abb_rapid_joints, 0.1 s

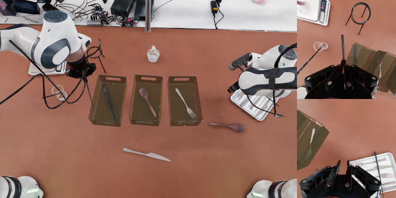R joints -1 7 11 -145 14 161 -35, 493 -431 99, 14 12 -98, 55 -84 -2, 27. L joints -20 6 -8 -126 2 132 -48, 482 290 179, 0 2 -100, 33 -94 -2, 5. Camera -5 5 961, 45 -1 -89, 1 -100 2
T_ROB_R: MoveAbsJ [-0.9,7.1,11.5,-144.9,13.5,161.2,-35.2], vmax, fine, tool0;
T_ROB_R: g_MoveTo 27.5;
T_ROB_L: MoveAbsJ [-19.7,6.3,-7.6,-126.4,2.5,131.6,-47.9], vmax, fine, tool0;
T_ROB_L: g_MoveTo 5.2;

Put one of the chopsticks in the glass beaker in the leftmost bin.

T_ROB_R: MoveAbsJ [-5.8,6.1,12.1,-146.6,22.0,162.2,-49.5], vmax, fine, tool0;
T_ROB_R: g_MoveTo 26.9;
T_ROB_L: MoveAbsJ [-19.7,14.0,-9.0,-117.9,-3.3,125.9,-45.9], vmax, fine, tool0;
T_ROB_L: g_MoveTo 0.0;
